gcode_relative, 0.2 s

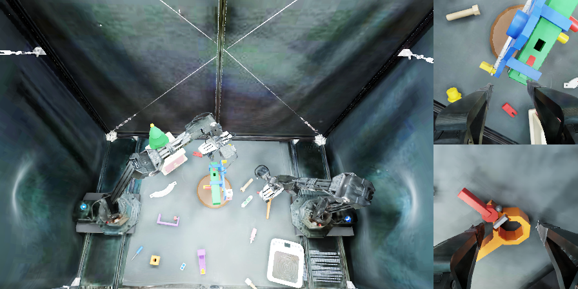R 103 -276 16, 0 0 -100, 56 -83 0, 63. L 219 1 224, -30 -14 -94, -59 81 7, 39. Camera -217 19 1256, 44 -1 -90, 1 -100 2

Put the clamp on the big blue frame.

T1 G91 G1 X1.0 Y1.1 Z1.1 A0.4 B-0.1 C-0.3 S61.7
T2 G91 G1 X0.0 Y0.0 Z0.0 A0.0 B0.0 C0.0 S40.2
